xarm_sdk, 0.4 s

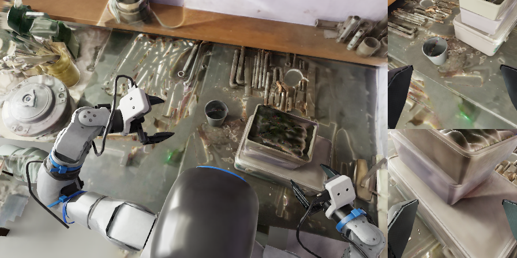R 236 -206 128, 72 59 -37, 67 -73 14, 82. L 239 161 224, 55 -70 -45, -81 -58 -9, 82. Camera -10 17 740, 42 12 -90, 29 -96 0
right.set_servo_cartesian([235.6, -206.1, 128.3, 159.2, -66.6, 61.6])
right.set_gripper_position(850)
left.set_servo_cartesian([239.5, 161.5, 223.7, -168.7, -62.9, -64.5])
left.set_gripper_position(850)

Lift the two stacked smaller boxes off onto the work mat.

right.set_servo_cartesian([253.8, -184.2, 107.3, 146.8, -65.3, 76.4])
left.set_servo_cartesian([244.6, 67.1, 185.8, -171.3, -63.9, -71.0])
